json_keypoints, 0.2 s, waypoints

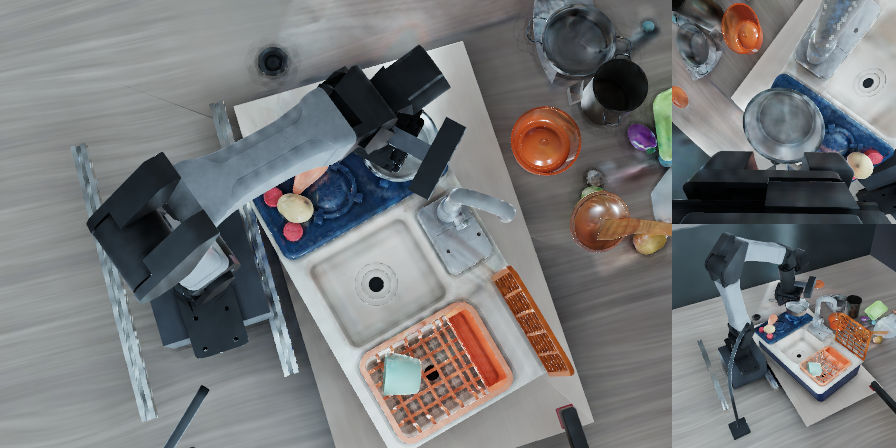R 232 124 173, 15 9 -98, -71 -68 -18, 17. Camera 126 -181 1525, 4 13 -99, 95 -30 0
{"arm": {"points": [213.7, 112.5, 290.6, 245.5, 136.5, 175.8, 218.9, 110.9, 169.2]}}

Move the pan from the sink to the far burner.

{"arm": {"points": [212.3, 114.6, 284.9, 242.2, 135.6, 169.3, 217.7, 112.2, 163.8]}}
